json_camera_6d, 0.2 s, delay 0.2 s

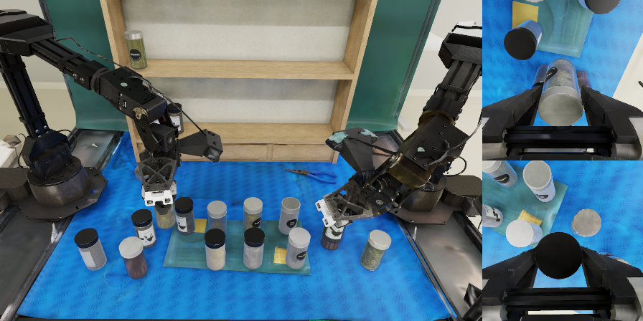R 194 109 619, -21 45 87, 92 -20 33, 42. L -158 84 634, -3 82 57, 17 57 -80, 43. Camera 603, 2 -81 -59
{"right": {"position": [0.194, 0.109, 0.619], "rotation": [-0.322, -0.868, 0.378, 0.923, -0.200, 0.328], "gripper": 0.042}, "left": {"position": [-0.158, 0.084, 0.634], "rotation": [0.984, -0.074, 0.160, 0.174, 0.569, -0.804], "gripper": 0.043}}

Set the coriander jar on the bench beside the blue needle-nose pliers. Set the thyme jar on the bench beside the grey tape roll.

{"right": {"position": [0.190, 0.104, 0.611], "rotation": [-0.314, -0.864, 0.394, 0.922, -0.179, 0.342], "gripper": 0.032}, "left": {"position": [-0.156, 0.077, 0.629], "rotation": [0.981, -0.096, 0.166, 0.191, 0.556, -0.809], "gripper": 0.032}}
